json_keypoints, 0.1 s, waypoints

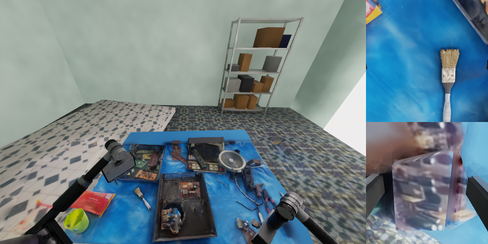R 355 -362 26, 2 -1 -100, 63 -78 2, 55. L 574 354 149, 10 10 -99, 72 -69 0, 81. Base. Camera 138 1 820, 85 1 -53, 2 -100 0
{"right": {"points": [352.7, -361.6, 146.1, 331.2, -333.4, 25.5, 378.4, -391.5, 26.8]}, "left": {"points": [562.6, 342.1, 267.5, 611.0, 319.2, 148.8, 537.9, 389.3, 148.7]}, "base": [0.0, 0.0, 0.000]}

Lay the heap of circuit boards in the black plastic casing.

{"right": {"points": [353.7, -362.4, 142.9, 330.9, -333.6, 22.7, 378.2, -391.4, 23.1]}, "left": {"points": [562.7, 342.9, 267.4, 611.4, 318.8, 148.8, 537.7, 389.3, 148.1]}, "base": [0.0, 0.0, -0.001]}
